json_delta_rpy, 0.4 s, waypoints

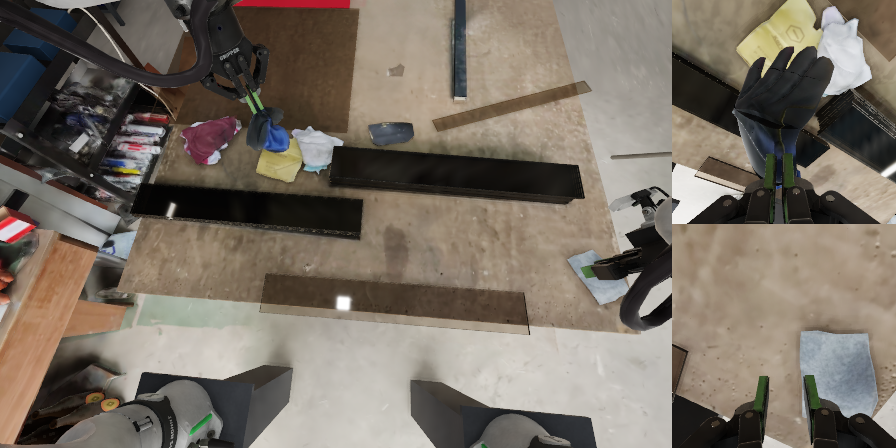R 355 -496 69, 1 14 -99, 44 -89 -12, 33. L 591 210 238, -16 -18 -97, 62 -78 4, 9. Camera 188 0 675, 35 7 -93, 8 -100 -4

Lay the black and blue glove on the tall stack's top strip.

{"right": {"position": {"x": 18.9, "y": 38.9, "z": 54.1}, "rotation": {"roll": 11.1, "pitch": -0.6, "yaw": 0.0}, "grip": 0.35}, "left": {"position": {"x": -2.8, "y": -57.8, "z": 13.4}, "rotation": {"roll": -5.1, "pitch": 6.8, "yaw": 5.5}, "grip": 0.00}}
